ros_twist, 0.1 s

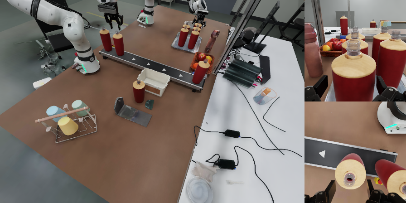R 130 -293 290, 0 -1 -100, -97 -24 0, 60. L 644 486 141, 11 -96 -25, -99 -11 0, 88. Camera 835 -1113 772, -22 55 -81, 89 45 6

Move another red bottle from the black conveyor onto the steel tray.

right_twist: {linear: {x: 0.002, y: -0.003, z: -0.024}, angular: {x: 0.00, y: 0.00, z: 0.00}}
right_gripper: {position: 0.060}
left_twist: {linear: {x: 0.004, y: -0.010, z: 0.148}, angular: {x: 0.00, y: 0.00, z: 0.00}}
left_gripper: {position: 0.088}
